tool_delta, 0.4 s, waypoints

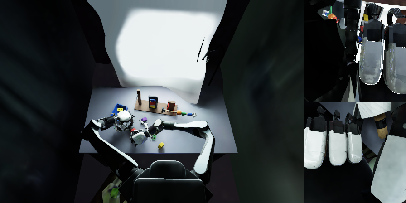R -119 1221 439, -13 98 16, 74 -1 67, 45, tips 42 111 74, 46 40 80, 22 79 11, 36 77 -2, 48 77 -19. L -173 1223 501, 47 77 -43, 70 -3 71, 24, tips 20 -98 80, 21 -47 81, 16 -73 18, 32 -72 8, 49 -71 -4. Camera 1248, 0 86 51, 100 0 0

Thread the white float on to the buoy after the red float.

R512499502500500500482t500500500 L500500500500500500486t500500500i500500500
